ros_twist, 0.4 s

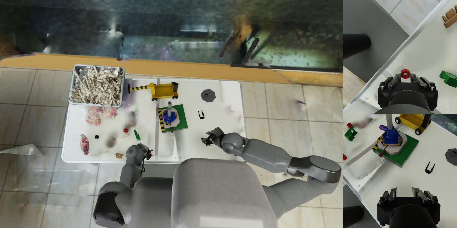R 357 -154 132, 28 31 -91, 74 -67 1, 44. L 253 180 19, 13 -13 -98, 70 71 0, 26. Camera 70 47 1388, 32 0 -95, 5 -100 1

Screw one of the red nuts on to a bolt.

right_twist: {linear: {x: 0.000, y: 0.000, z: 0.000}, angular: {x: 0.00, y: 0.00, z: 0.00}}
right_gripper: {position: 0.045}
left_twist: {linear: {x: 0.002, y: 0.001, z: 0.000}, angular: {x: 0.01, y: -0.02, z: -0.01}}
left_gripper: {position: 0.000}
